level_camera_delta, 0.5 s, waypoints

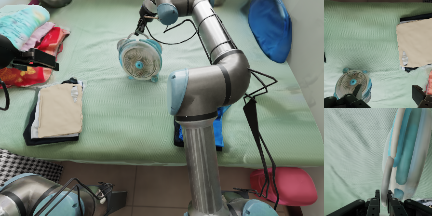R -138 540 754, -51 85 14, -10 10 -99, 14. L -347 331 308, 2 89 46, -100 1 1, 88. Camera 799, 0 88 47, 100 0 0

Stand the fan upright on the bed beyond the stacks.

R501503504500500500486
